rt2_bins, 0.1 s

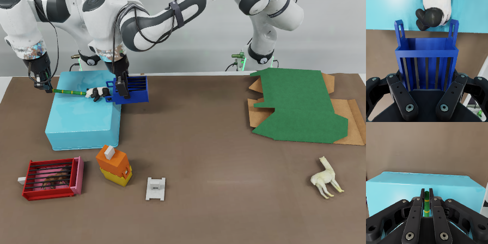R 363 -473 162, 1 -8 -100, -100 -9 0, 11. L 356 -194 142, 0 12 -99, -100 -7 -1, 79. Camera 1052 -30 889, -59 4 -81, 4 100 2

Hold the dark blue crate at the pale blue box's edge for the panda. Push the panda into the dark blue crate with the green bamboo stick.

0 128 128 128 128 128 128 254 128 128 124 121 127 128 140
